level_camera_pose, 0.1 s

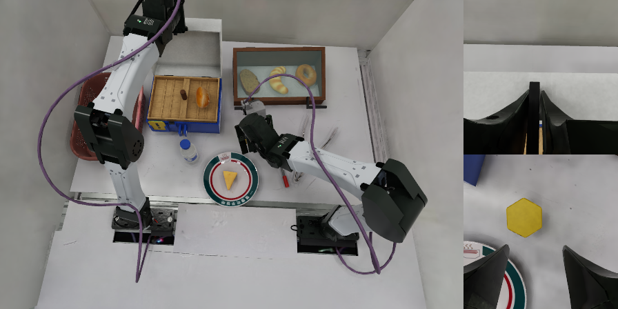R 85 747 308, -18 73 66, 95 -5 31, 65. L -156 545 615, 4 44 90, 100 0 -4, 10. Camera 839, 1 95 31, 100 -2 0
R521687327482573566595495531065 L461636404504544590600500496010

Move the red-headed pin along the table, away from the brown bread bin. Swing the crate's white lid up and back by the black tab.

R517683331474570567593501535066 L461634404503542591600500497004
